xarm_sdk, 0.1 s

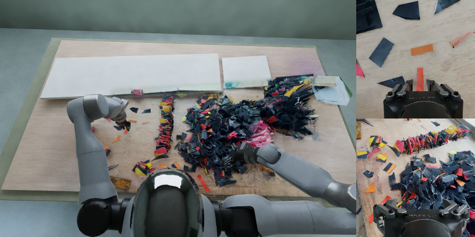R 315 -255 168, 26 52 -82, 90 -43 1, 101. L 521 315 12, 1 0 -100, -34 -94 0, 31. Camera -15 -10 1230, 46 -1 -89, 2 -100 2
right.set_servo_cartesian([314.8, -254.7, 167.6, 179.2, -35.1, 64.9])
right.set_gripper_position(845)
left.set_servo_cartesian([520.7, 315.2, 12.4, -180.0, -0.5, -20.0])
left.set_gripper_position(262)

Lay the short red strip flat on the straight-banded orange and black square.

right.set_servo_cartesian([314.8, -254.8, 167.5, 179.3, -35.2, 64.8])
right.set_gripper_position(846)
left.set_servo_cartesian([520.3, 315.4, 12.4, -180.0, -0.4, -20.0])
left.set_gripper_position(189)
